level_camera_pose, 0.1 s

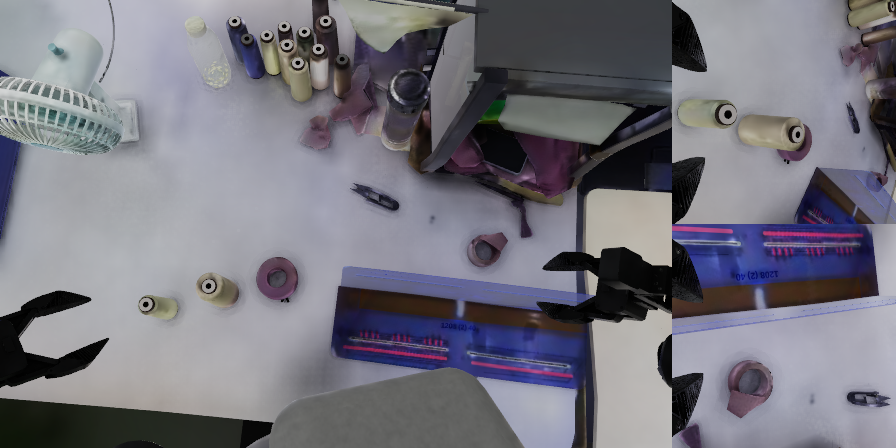R 364 839 104, -48 86 15, 27 -1 96, 58. L -390 798 44, 66 64 39, 51 0 -86, 69. Camera 980, 0 97 25, 100 0 0
R591710276452586515527499596058 L403699261566564539551500414069

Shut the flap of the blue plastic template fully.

R591713275452587514527499596032 L403699261566564539551500414070
